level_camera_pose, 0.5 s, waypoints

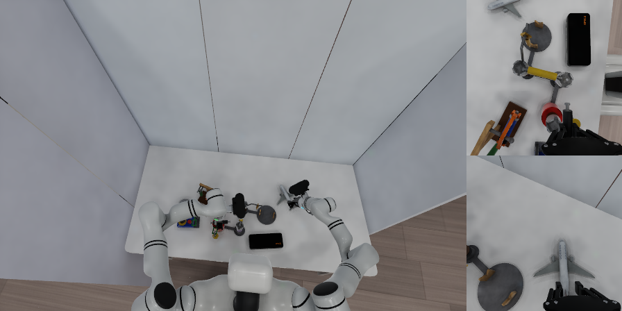R 286 1290 404, -17 92 35, 90 -1 44, 29. L -70 1187 275, 0 100 0, 5 0 -100, 15. Camera 1349, -1 89 46, 100 1 0
R571822351483592535590499544029 L482797319500600500505500400015

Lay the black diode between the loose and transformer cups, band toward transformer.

R571822351483592535590499544028 L491800320500600500482500402000
